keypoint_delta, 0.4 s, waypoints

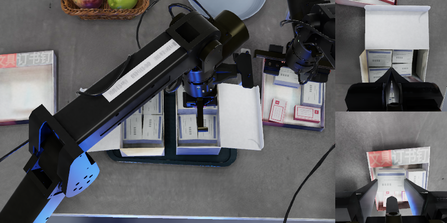R 256 802 406, 3 99 13, 98 0 -19, 48. L 66 765 328, 11 99 0, 1 0 -100, 0. Camera 858, 0 93 37, 100 0 0

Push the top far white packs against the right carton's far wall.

R486441490504500489485501510 L438491501503499445491501550
